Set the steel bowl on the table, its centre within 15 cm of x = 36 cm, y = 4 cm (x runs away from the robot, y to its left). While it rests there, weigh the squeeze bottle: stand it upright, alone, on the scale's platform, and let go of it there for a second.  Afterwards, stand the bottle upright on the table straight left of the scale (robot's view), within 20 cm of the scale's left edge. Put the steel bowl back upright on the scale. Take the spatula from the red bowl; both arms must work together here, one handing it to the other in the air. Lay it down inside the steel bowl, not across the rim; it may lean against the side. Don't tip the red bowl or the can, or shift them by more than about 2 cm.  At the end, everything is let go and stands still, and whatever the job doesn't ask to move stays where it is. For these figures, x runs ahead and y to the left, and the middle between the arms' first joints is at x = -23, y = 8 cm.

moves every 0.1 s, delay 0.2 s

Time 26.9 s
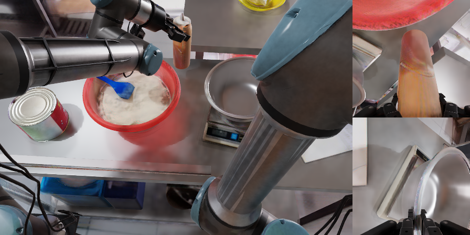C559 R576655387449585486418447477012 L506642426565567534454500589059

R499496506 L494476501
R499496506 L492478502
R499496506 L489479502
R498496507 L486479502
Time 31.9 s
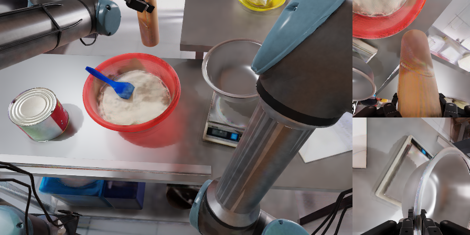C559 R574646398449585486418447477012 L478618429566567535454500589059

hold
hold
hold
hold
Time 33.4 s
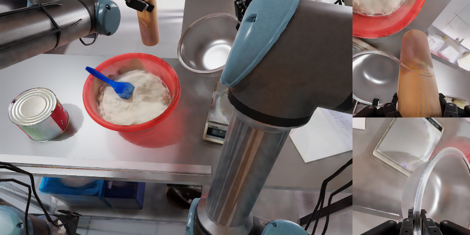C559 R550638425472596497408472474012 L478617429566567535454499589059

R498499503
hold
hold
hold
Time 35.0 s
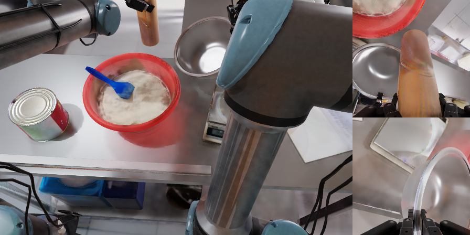C559 R547646427474597499407475473012 L478618429566567535454499589059

R489522497502500504490
R490517498502500504490
R490517498501499505490
R490517498501499507490
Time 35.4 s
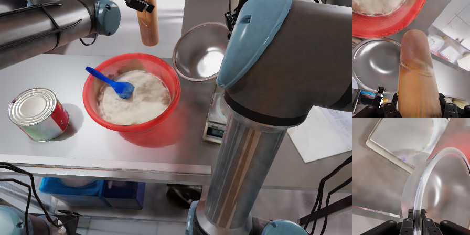C559 R546650426472596500408473473012 L478618429566567535454499589059

R491516499500499507490
R492519499499500509490
R492520499498500510490
R494517499498500509490
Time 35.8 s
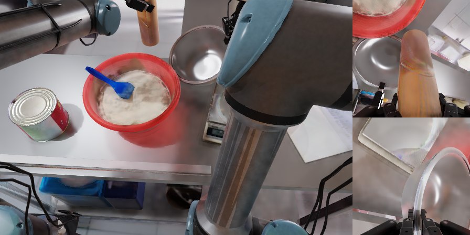C559 R543654426468595501409469472012 L478618429566567535454499589059

R495518499497500509490
R495519499496500510490
R496516499497500508490
R496518500496500509490
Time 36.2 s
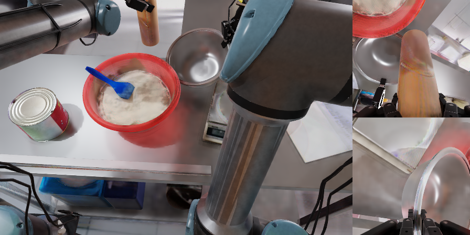C559 R542659426461592499412462472012 L478618429566567535454499589059

R497518501496500509490
R497515501496500507490
R497516501495500507490
R497516500495500507490
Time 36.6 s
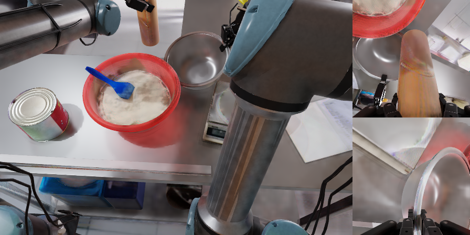C559 R541663426454589496415455473012 L478618429566567535454499589059

R497516500495500508490
R497516500495500508490
R497515500496500507490
R497513500496500507490
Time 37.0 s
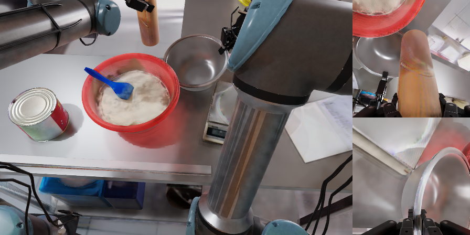C559 R540667426449586493417449475012 L478618429566567535454499589059

R498511500497500505490
R498510500497500505490
R499509500497500504490
R499509499497500504490
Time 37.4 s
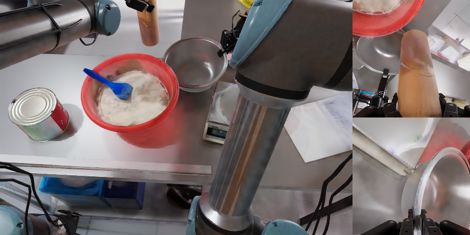C559 R539670426445583490421444477012 L478618429566567535454499589059

R499508499497500504490
R499507499498500504490
R499507499498500504490
R499506499498500503490
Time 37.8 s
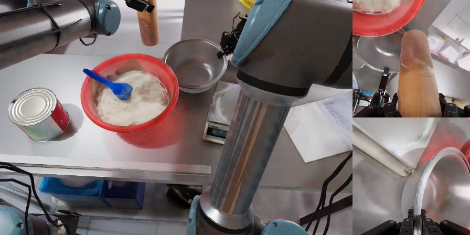C559 R539672427442581488422441478012 L478618429566567535454499589059

R500506499498500503490
R500506499498500503490
R500506498498500502490
R500505498498500502490
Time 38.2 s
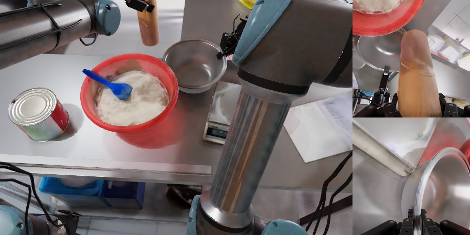C559 R539674427440579487424439479012 L478618429566567535454499589059

R500505499
R500505499498501502490
R500504499
R500504499
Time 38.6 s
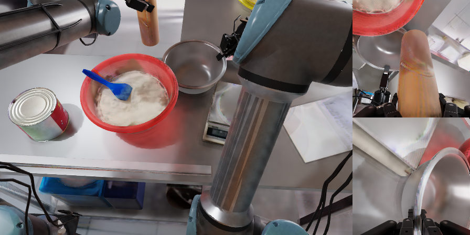C559 R539675426439578486425438479012 L478618429566567535454499589059

R500504499499500502490
R500504499
R500504499499500502490
R500504499
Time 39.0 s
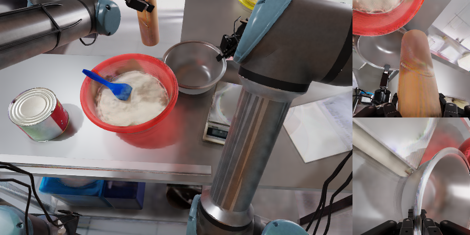C559 R539676426438577485425437480012 L478618429566567535454499589059

R500503499
R500502499
R500502499499500501534
R500502499499500501534
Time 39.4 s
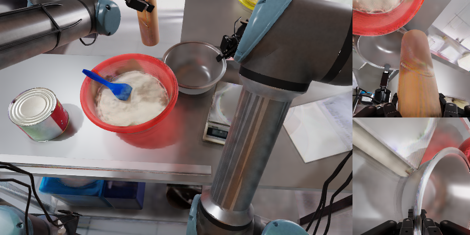C559 R539676426437577485426436481012 L478618429566567535454499589059

R500501499499500501534
R500501499499500501534
R500500499500500501527
R501500500500500500512
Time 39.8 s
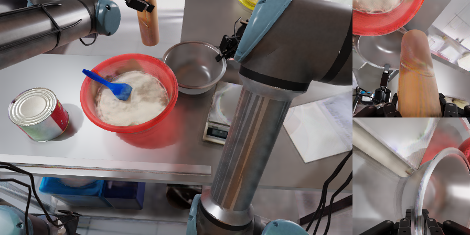C559 R539677426437576485426435481027 L478618429566567535454499589059

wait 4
L511502496499502500490
L542509485499506500490
L586519466499512500490
L632530440500518500490
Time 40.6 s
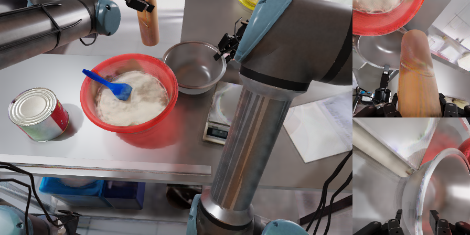C559 R539677426437576484426435481046 L479618428566567534454499589059

L616527446500515500490
L638534423500519500490
L602526439500514500490
L619531417500517500490
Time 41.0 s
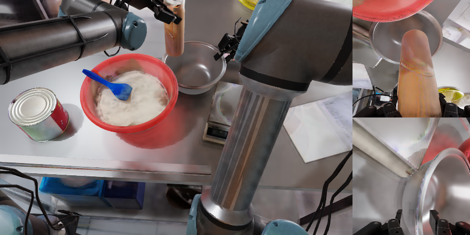C559 R539677426437576484426435481046 L507623416570567526466500594059

L589524435500513500490
L601528416500515500490
L574522435499511501490
L576523427499512500490
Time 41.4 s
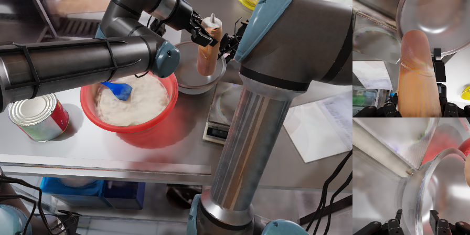C559 R539677426437576484426435481046 L529629401572567518477499597059

L563520436499510500490
L546515452500508500490
L530511468500505500490
L516507482500503500490
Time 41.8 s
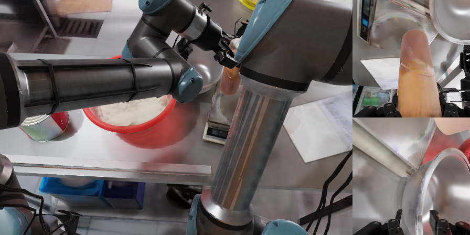C559 R539677426437576484426435481046 L549634383574567509488500599059

L508504491
L504503495
L502503498
L501502499
